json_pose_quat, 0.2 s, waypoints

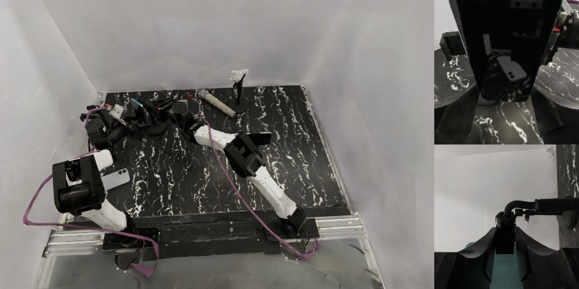R 498 239 200, 73 68 -1, -7 6 -100, 27. L 433 277 169, 78 -62 -9, -62 -78 4, 71. Camera -173 -9 928, 53 -3 -85, -5 -100 0
{"right": {"position": [0.498, 0.239, 0.200], "rotation": [0.658, -0.638, 0.312, -0.250], "gripper": 0.027}, "left": {"position": [0.433, 0.277, 0.169], "rotation": [0.235, 0.701, -0.230, 0.633], "gripper": 0.071}}

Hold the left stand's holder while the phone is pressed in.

{"right": {"gripper": 0.000}, "left": {"position": [0.439, 0.279, 0.177], "rotation": [0.226, 0.692, -0.234, 0.645], "gripper": 0.030}}
